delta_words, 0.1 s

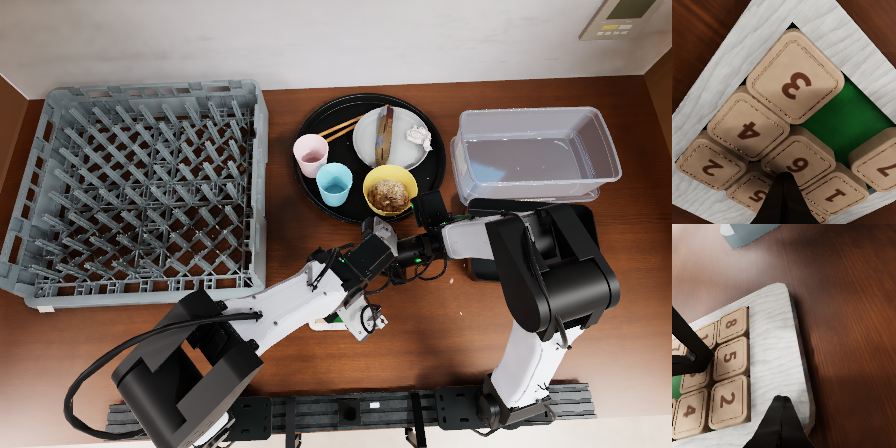R 46 772 207, -87 48 -14, 10 45 89, 0. L -7 768 147, -4 99 12, -72 6 -69, 0. Camera 794, -1 93 37, 100 1 0

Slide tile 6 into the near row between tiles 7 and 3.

R right 7 down 13 away 1 cw 1 tipright 4 L left 10 down 18 near 35 tipnear 7 cw 1 tipleft 4
